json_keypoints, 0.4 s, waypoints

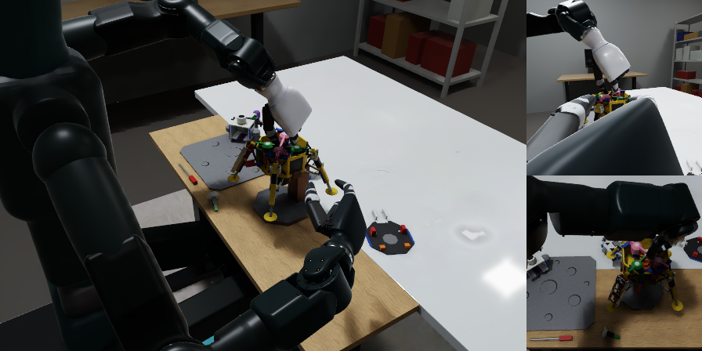R 400 -297 261, 31 94 16, 95 -31 -2, 42, tips -28 49 215, -21 106 209, -28 67 143, -46 80 131, -69 90 130. L 457 -62 203, 5 24 -97, 74 -67 -13, 4, tips 10 82 216, 3 109 212, 16 74 153, 34 84 140, 58 94 142. Camera -34 -789 747, 42 69 -58, 85 -52 -1
{"right": {"points": [362.9, -409.4, 242.2, 370.8, -287.3, 262.2, 429.8, -306.7, 260.7], "thumb": [-27.8, 49.0, 215.0], "index": [-21.1, 105.8, 208.6], "middle": [-28.0, 66.8, 143.3], "ring": [-45.8, 79.9, 130.8], "little": [-69.2, 89.6, 130.0]}, "left": {"points": [451.4, -90.8, 319.6, 466.1, -70.1, 201.7, 448.3, -54.0, 204.8], "thumb": [9.7, 81.9, 215.8], "index": [3.0, 108.6, 212.0], "middle": [15.7, 73.5, 152.9], "ring": [34.2, 84.2, 140.5], "little": [58.2, 94.2, 142.2]}}

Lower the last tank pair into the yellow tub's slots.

{"right": {"points": [362.9, -409.4, 242.2, 367.5, -286.2, 262.3, 433.1, -307.8, 260.6], "thumb": [-27.8, 49.2, 215.0], "index": [-21.2, 105.1, 208.5], "middle": [-27.9, 66.8, 143.1]}, "left": {"points": [452.6, -88.2, 311.5, 465.7, -65.1, 194.0, 451.0, -51.8, 196.7], "thumb": [9.6, 81.8, 215.8]}}
